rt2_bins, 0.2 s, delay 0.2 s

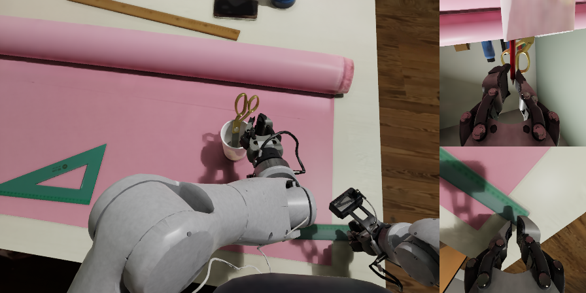R 328 -260 42, 24 20 -95, 65 -76 0, 7. L 543 5 169, 90 23 -37, -20 97 13, 7. Camera 181 52 855, 39 4 -92, 9 -100 0

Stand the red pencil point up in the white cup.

0 128 128 128 128 128 128 242 128 128 126 128 128 128 255
